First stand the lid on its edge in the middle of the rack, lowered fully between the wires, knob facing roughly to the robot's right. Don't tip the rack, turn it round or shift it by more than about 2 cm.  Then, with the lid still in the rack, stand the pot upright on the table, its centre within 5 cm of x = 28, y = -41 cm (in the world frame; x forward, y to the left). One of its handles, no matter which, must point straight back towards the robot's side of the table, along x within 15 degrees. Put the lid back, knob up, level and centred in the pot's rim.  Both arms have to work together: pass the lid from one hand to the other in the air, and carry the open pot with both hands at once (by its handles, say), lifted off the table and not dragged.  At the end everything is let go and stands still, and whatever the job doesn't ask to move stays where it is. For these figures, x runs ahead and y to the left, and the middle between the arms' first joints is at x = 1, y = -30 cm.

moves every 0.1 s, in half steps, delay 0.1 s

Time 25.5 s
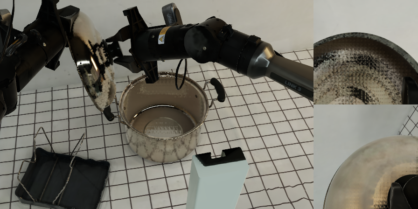C549 R477619391426549546529585456040 L462598394534511593518402505008

R503500505500500498526 L494502501497496493493
R504510503499500496506 L494496499
R504518503497500493500 L495494497
R502520502497500493500 L495492495
R502520502497500493500 L495492495
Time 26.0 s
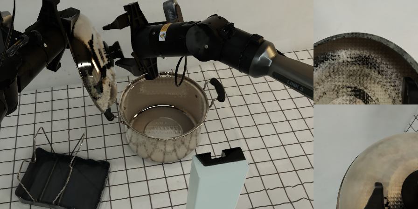C549 R477616391425546547527586458066 L462600395534512593517402506008

R502520502497500493500 L495492495
R504520503497500493500 L495492497
R504520503497500493500 L495492497
R502520500497500493500 L495490495
R502520500497500493500 L495490495
R502518500495500495500 L495492495
R504518503495500495500 L495490495
R502520500495500495500 L495490495
R500518500495500495500 L495490495
R500518500495500495500 L495490495
R502518500495500495500 L497490495
R502520500495500495500 L495490495
R502518500495500495500 L496492497
